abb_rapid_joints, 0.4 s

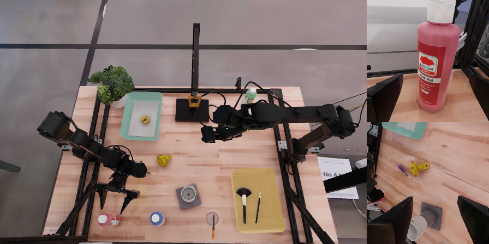R joints -2 85 77 -47 -1 69, 8 -74 232, 0 58 -82, 33 -77 -54, 49. L joints -20 94 21 12 74 57, -236 305 87, -95 20 -25, 20 98 3, 76. Camera -296 12 1025, 43 2 -90, 1 -100 -1
T_ROB_R: MoveAbsJ [-1.5,84.9,76.6,-46.6,-1.3,69.5], vmax, fine, tool0;
T_ROB_R: g_MoveTo 49.3;
T_ROB_L: MoveAbsJ [-19.7,94.3,21.5,11.8,73.7,57.1], vmax, fine, tool0;
T_ROB_L: g_MoveTo 75.8;

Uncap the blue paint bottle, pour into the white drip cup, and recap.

T_ROB_R: g_MoveTo 50.5;
T_ROB_L: MoveAbsJ [-17.5,93.6,23.5,1.7,74.6,65.1], vmax, fine, tool0;
T_ROB_L: g_MoveTo 76.3;
